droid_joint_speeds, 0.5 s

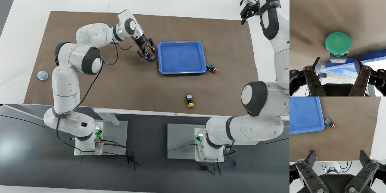R joints -10 -5 3 -85 -1 77 -5, 495 -464 431, -7 -2 -100, -2 -100 2, 88. L joints -16 37 -15 -92 -37 114 -61, 536 11 36, -39 -56 -73, 83 -55 -2, 70. Camera -152 28 1127, 33 1 -94, 6 -100 1

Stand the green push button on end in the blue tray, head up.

[0.00, 0.00, 0.00, 0.00, 0.00, 0.00, 0.00, 0.00, 0.00, 0.01, 0.00, 0.00, 0.00, 0.01, 0.00, 0.20]
